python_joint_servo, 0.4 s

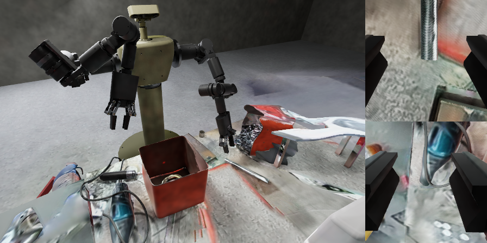R joints 9 84 32 -77 61 136 -136, 450 -280 387, 27 -36 -89, -11 91 -40, 37. L joints -131 -87 152 -93 -19 108 -85, 523 250 104, 31 13 -94, 40 -92 0, 54. Camera 1097 -350 821, -73 39 -56, 47 88 0
right.servo_j([0.151, 1.460, 0.550, -1.343, 1.059, 2.367, -2.378])
right.gripper.move(0.037)
left.servo_j([-2.289, -1.513, 2.645, -1.626, -0.328, 1.886, -1.491])
left.gripper.move(0.054)

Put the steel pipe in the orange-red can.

right.gripper.move(0.038)
left.servo_j([-2.294, -1.513, 2.651, -1.598, -0.323, 1.861, -1.486])
left.gripper.move(0.050)
